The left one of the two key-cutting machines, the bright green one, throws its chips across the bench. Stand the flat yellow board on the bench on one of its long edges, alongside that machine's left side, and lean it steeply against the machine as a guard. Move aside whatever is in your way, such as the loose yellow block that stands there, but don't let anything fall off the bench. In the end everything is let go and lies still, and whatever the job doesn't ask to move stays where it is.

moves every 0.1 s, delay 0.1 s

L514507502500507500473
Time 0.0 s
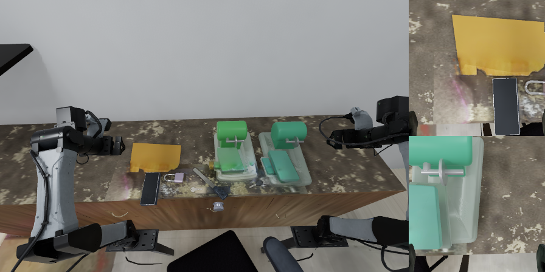C552 R629634345503587550600497500098 L404635343498587549600501502098

L527513503500515500473
L527512503500515500487
L531510503502518500500
L536510504503520500500
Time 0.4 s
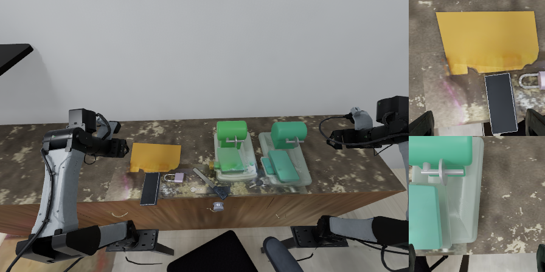C552 R629634345503587550600497500098 L410640344504589546600501491071

L532508502503518499500
L532510502502519499500
L536511503502521499500
L532509502502519499500
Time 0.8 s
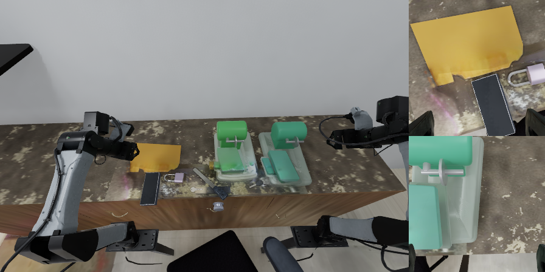C552 R629634345503587550600497500098 L422645346514588545595501470071

L533510502502519499500
L536512504502521499500
L532511502501518499500
L533513503500519499500
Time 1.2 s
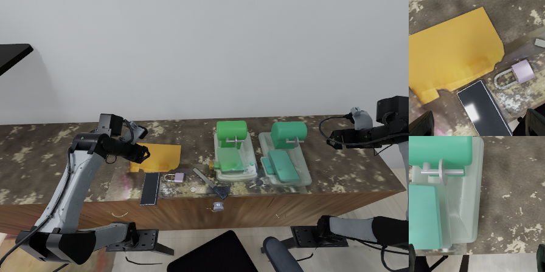C552 R629634345503587550600497500098 L431649346521588543589501454071

L537516504500521498500
L532514504500519498500
L534516502500520498500
L537515503501522499500
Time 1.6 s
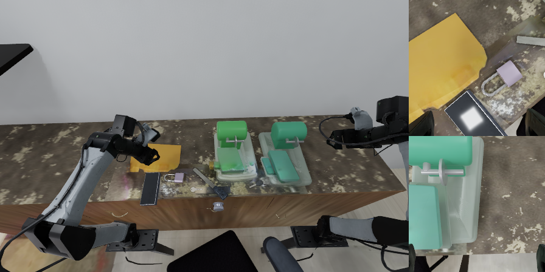C552 R629634345503587550600497500098 L440654348529588538579501439071

L533513502500519499500
L534515502499520499500
L537516503500521498500
L533513502501519498500
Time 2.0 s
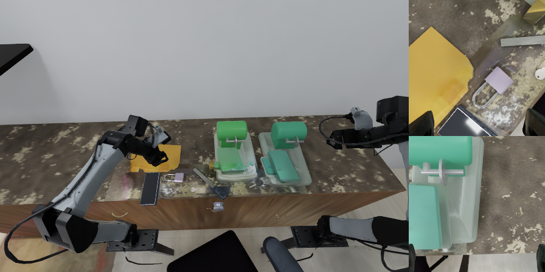C552 R629634345503587550600497500098 L451658349535588531566501425071

L534514501500520498500
L537515502500522498500
L533513502500519498500
L535511504501520497500
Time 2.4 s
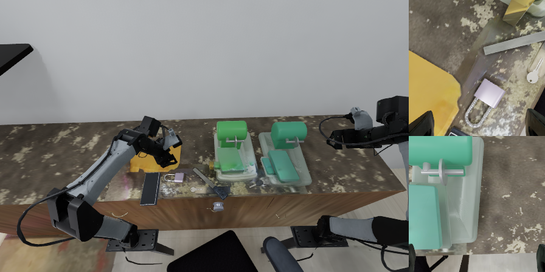C552 R629634345503587550600497500098 L460665350540589522550499413071

L539507505503522496500
L536503506503520496500
L538503506503521496500
L541503508504523495500
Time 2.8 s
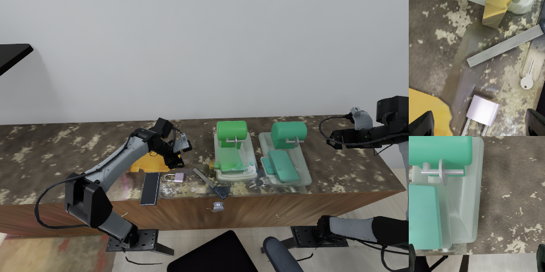C552 R629634345503587550600497500098 L470672350543589512533497406071

L536501507504519495500
L537505506503521496500
L537505506504522495500
L533502505503519495500
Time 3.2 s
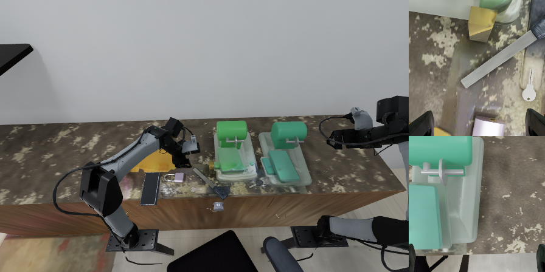C552 R629634345503587550600497500098 L479676351545589504514497401071

L528505502502513496500
L526503503503508496500
L526503503503505496500
L523503503502504496500
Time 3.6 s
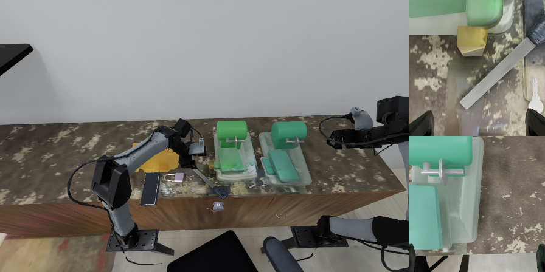C552 R629634345503587550600497500098 L486681351546589499502498400071

L519502503501502497500
L517501503501501497500
L516501503501501497500
L515501503
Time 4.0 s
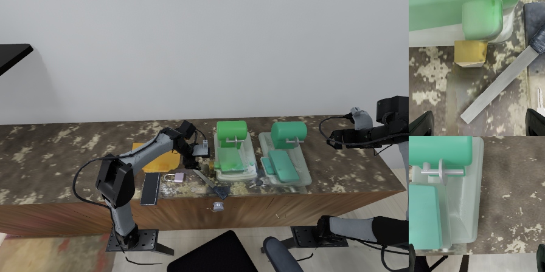C552 R629634345503587550600497501098 L490683351547588499499499400071

L514502503
L514503503
L513501503
L510499503
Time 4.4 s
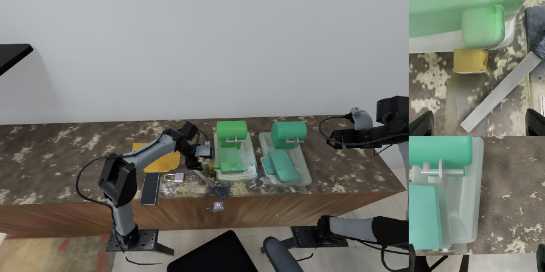C552 R629634345503587550600497501098 L493685351547588498499499400071

L508497503
L508496504
L508497504
L508497504
